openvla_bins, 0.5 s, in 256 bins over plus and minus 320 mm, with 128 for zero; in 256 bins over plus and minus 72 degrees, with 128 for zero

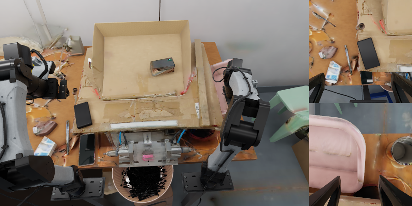R 374 -3 895, 39 42 82, 9 87 -49, 57. L -374 -35 703, -3 16 99, 100 -4 4, 98. Camera 910, 0 -57 -82

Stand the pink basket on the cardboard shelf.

135 135 143 131 129 127 145 128 128 128 128 128 128 255
